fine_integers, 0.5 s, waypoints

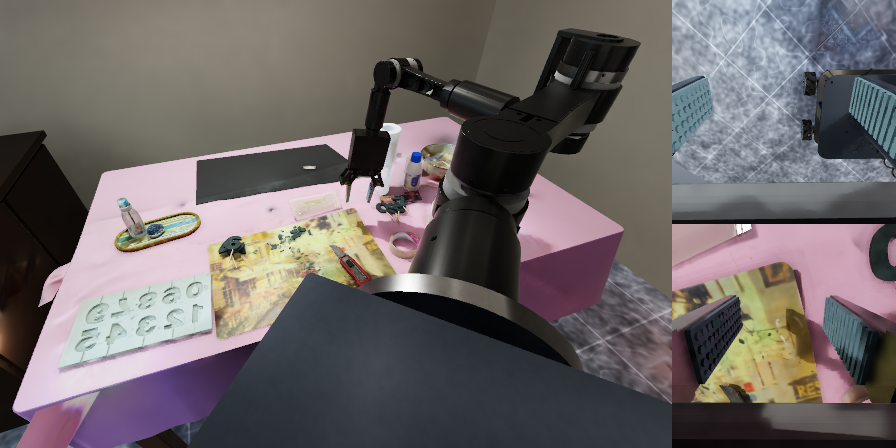R 341 -771 83, 13 4 -99, -85 -51 -13, 56. L 367 432 181, 0 1 -100, -1 -100 -1, 84. Base. Head -65 40. Camera 72 -51 642, 32 -68 -65, -91 -42 -1
34097,-77136,8345,-26461,14941,-1357,5551,36712,43194,18099,-31330,108,41,8440,0,0,0,-11352,6969

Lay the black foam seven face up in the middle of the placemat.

22568,-88672,8221,-25799,15065,-1963,5780,36721,43190,18099,-31325,137,38,8440,-2,2,2,-11353,6967
